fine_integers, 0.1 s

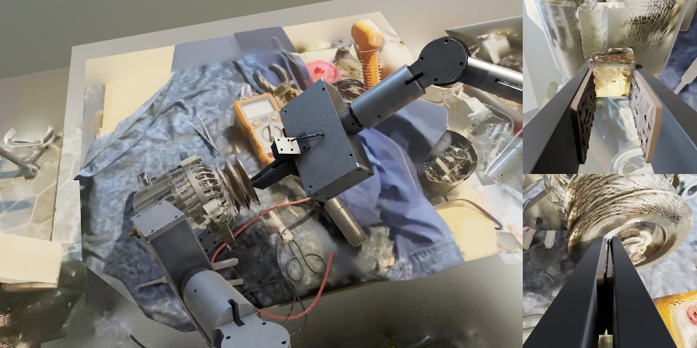R 477 109 101, 2 73 -69, 100 -3 0, 0. L 413 273 116, 64 31 -71, -68 -22 -70, 20. Camera 196 187 647, 47 -13 -87, -26 -97 0
47727,10896,10075,-17676,-17203,-7607,0,41294,27278,11572,-19791,13842,-4876,1984

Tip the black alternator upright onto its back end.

47571,11352,10578,-17619,-17141,-7620,0,41288,27402,11574,-20014,13696,-5130,0
